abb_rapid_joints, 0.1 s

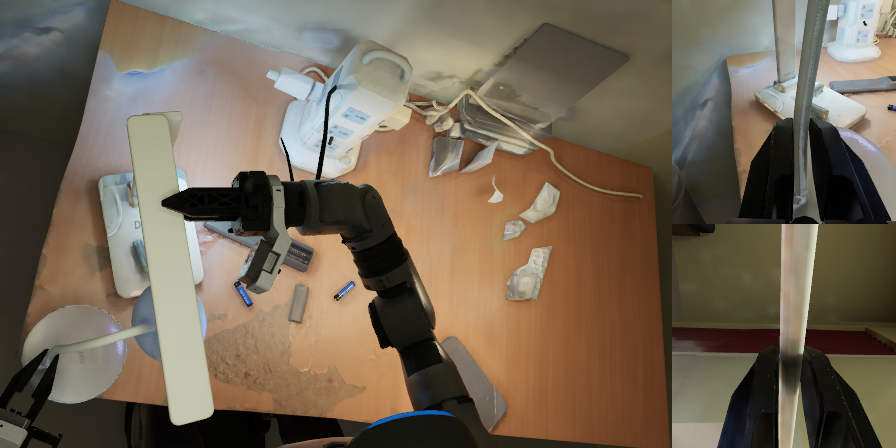R joints -82 -8 21 44 -31 -59 27, 303 153 322, -3 100 0, -2 0 100, 10. L joints 38 38 34 -5 -49 -19 -57, 165 276 139, 87 -48 -11, -48 -87 -5, 9. Camera 156 211 867, 21 -38 -90, -8 -93 37
T_ROB_R: MoveAbsJ [-82.4,-8.3,20.6,44.5,-31.1,-59.4,27.0], vmax, fine, tool0;
T_ROB_R: g_MoveTo 10.0;
T_ROB_L: MoveAbsJ [37.9,37.7,34.1,-4.7,-49.1,-19.4,-57.0], vmax, fine, tool0;
T_ROB_L: g_MoveTo 8.9;

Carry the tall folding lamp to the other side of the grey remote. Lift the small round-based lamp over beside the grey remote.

T_ROB_R: MoveAbsJ [-82.2,-7.3,20.8,43.5,-29.9,-58.6,28.8], vmax, fine, tool0;
T_ROB_R: g_MoveTo 0.0;
T_ROB_L: g_MoveTo 0.0;
